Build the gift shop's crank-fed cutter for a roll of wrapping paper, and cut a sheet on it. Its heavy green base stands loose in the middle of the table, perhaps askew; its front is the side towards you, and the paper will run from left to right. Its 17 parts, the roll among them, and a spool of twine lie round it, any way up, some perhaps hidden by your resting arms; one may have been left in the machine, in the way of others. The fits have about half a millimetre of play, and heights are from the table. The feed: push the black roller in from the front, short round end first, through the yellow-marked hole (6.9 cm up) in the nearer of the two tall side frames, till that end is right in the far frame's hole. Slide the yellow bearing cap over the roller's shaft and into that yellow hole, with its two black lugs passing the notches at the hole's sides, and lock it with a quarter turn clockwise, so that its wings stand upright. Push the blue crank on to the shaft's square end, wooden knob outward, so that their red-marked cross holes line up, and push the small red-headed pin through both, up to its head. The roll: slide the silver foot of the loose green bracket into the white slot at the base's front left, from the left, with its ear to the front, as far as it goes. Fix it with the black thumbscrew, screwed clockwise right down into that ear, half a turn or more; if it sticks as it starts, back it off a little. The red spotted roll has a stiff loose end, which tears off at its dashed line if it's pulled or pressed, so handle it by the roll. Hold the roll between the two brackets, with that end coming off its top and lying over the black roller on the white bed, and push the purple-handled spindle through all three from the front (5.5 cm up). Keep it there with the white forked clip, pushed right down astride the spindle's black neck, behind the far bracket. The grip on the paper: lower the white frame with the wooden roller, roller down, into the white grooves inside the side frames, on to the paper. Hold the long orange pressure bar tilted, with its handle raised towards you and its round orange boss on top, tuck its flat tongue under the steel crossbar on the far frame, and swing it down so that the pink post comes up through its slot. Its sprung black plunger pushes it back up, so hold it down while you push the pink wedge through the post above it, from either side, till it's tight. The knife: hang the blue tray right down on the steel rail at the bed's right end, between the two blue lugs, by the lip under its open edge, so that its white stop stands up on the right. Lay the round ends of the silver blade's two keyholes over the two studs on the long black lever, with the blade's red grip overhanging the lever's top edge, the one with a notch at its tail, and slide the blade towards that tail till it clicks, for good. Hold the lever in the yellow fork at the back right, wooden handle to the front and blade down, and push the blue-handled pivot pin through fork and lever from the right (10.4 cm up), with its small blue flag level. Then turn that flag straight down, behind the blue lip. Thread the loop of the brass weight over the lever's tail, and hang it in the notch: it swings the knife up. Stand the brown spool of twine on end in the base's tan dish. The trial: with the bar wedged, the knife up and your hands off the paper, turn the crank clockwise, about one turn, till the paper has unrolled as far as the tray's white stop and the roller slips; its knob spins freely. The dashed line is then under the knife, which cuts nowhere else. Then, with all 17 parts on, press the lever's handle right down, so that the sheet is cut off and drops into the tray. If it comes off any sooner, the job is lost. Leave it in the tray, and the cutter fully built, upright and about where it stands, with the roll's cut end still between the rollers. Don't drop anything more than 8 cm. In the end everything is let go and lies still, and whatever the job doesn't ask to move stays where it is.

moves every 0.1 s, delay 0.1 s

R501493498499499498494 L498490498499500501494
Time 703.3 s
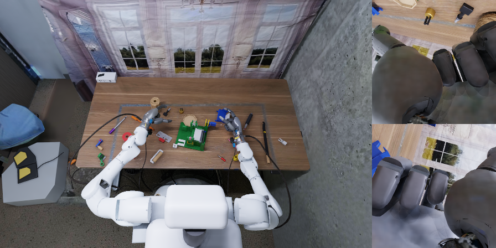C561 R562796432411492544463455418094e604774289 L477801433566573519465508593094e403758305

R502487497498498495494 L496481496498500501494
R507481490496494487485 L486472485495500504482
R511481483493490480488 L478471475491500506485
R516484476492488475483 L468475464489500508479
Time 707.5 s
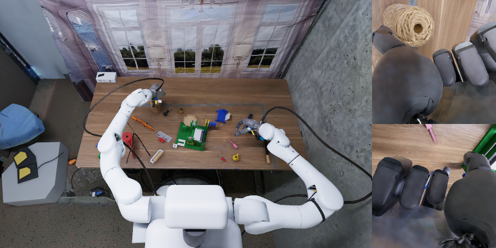C561 R580790398461590479461464415031e637719290 L457803465456586524548500588087e423732350

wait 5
L497506500
L494513501
L492517502499500500500
L492517502
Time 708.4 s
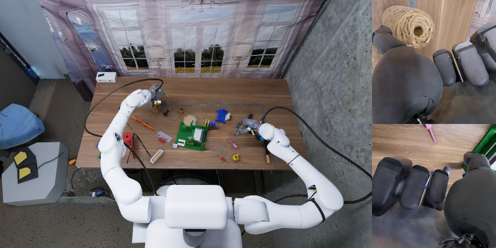C561 R580790398461590479461464415031e637719290 L456806465456586524548500588087e424732350

L493513502
L494509502
L495508501
L496507501
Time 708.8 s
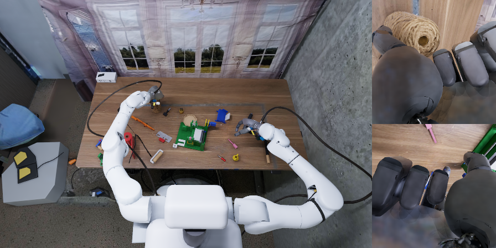C561 R580790398461590479461464415031e637719290 L454811466456587524548500588087e427732351

L496507502
L496507502
L496506501
L497503501499500500460
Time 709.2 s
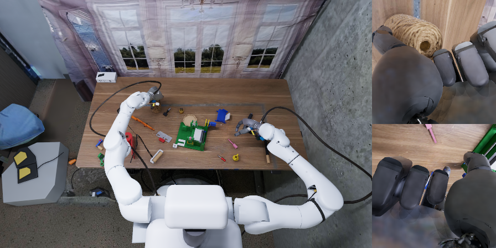C561 R580790398461590479461464415031e637719290 L453814467456587524548500588087e429732352

L499501500499500500460
L499499501500500500460
L498500500500500500460
L499500500500500500460
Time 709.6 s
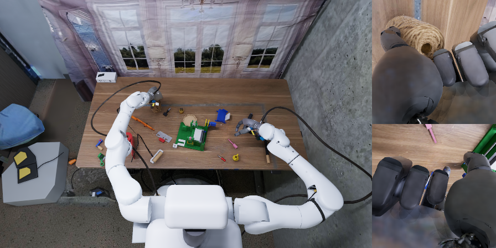C561 R580790398461590479461464415031e637719290 L452814467456587523548501588065e430732353

L499500500500500501460
hold
hold
hold
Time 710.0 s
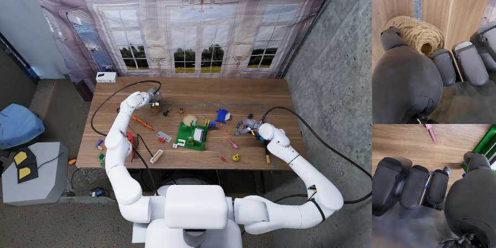C561 R580790398461590479461464415031e637719290 L452814467456587523549501587065e430732353

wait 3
R501502501503496496500 L499493500
R503505502506491492500 L500486500
R504510503509484486500 L504469499501498499490
R507514504511481482500e500507498 L510454498501496499490
R507517504512479481500e500509497 L531450492501489499490
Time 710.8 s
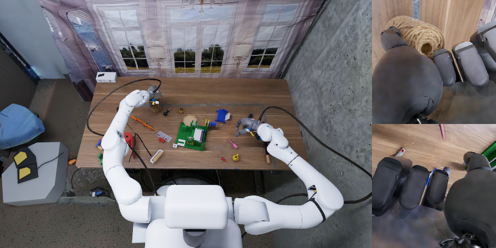C561 R583793400483597486473481405031e637719290 L452805466454586521545503589065e426732351

R506518504513478481500 L550454485501483499490
R508520505513478481500 L568468476502481498490
R511523505512478480500e500507499 L571478474502481498490
R512524506512479480500e499512498 L574489472501481498490
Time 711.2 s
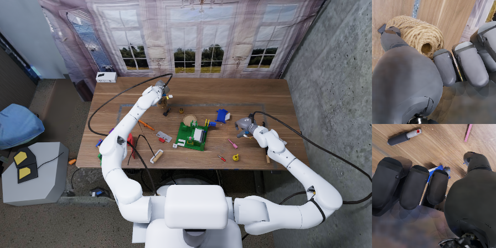C561 R585798402510600502499502400031e637721289 L468791460449586509521501598065e426737349

R511521508513479480500 L572496472500480498490
R511522509513479480500 L571507471500480498490
R512523509512478480500e498518497 L568514472500479499490
R513524510512479481500e497525495 L556528476499481500490
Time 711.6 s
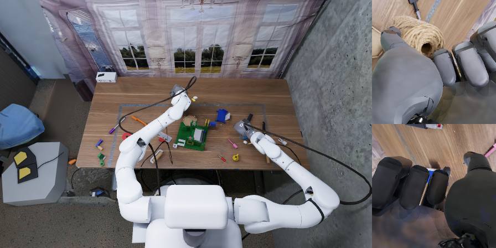C561 R591808407537588531538517409031e636726289 L499791447451587494487500599065e449743352

R514524511513479481500 L545536480499483501490e566498499
R515526512513479481500 L522535488499489501490e543499496
R516527513512479480500 L508530495499495502490
R516527516511480481500e491530500 L498517500
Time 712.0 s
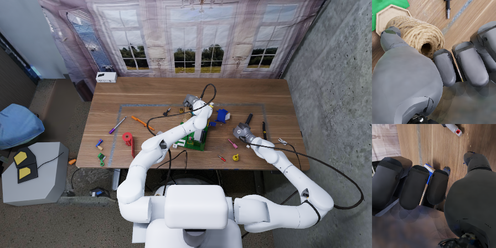C561 R595815412545569556565518426031e635733289 L512801442452587486472500596065e468744351

R516526518511481483500e489532502 L499509498
R516522519508489489500
R515518519504495494500
R507509513502498498500
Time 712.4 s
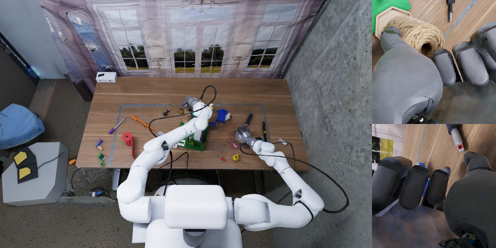C561 R601825418543552574583510445031e631743290 L511805441452586485471501596064e470745350

R504502506
hold
hold
hold
